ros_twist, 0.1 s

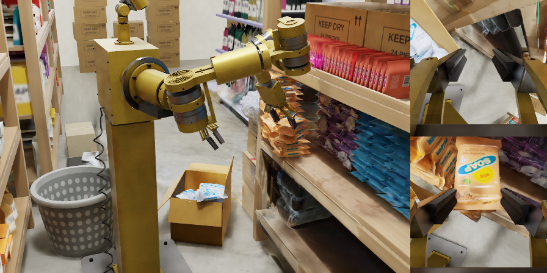R 522 -195 141, 54 19 -82, 35 -94 1, 67. L 404 187 -62, 38 -61 -69, 24 -65 72, 44. Camera -385 -1592 687, 35 87 -34, 93 -38 0

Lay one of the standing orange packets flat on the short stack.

right_twist: {linear: {x: 0.002, y: 0.002, z: -0.013}, angular: {x: 0.00, y: 0.00, z: 0.00}}
right_gripper: {position: 0.059}
left_twist: {linear: {x: 0.000, y: 0.000, z: 0.000}, angular: {x: 0.00, y: 0.00, z: 0.00}}
left_gripper: {position: 0.045}
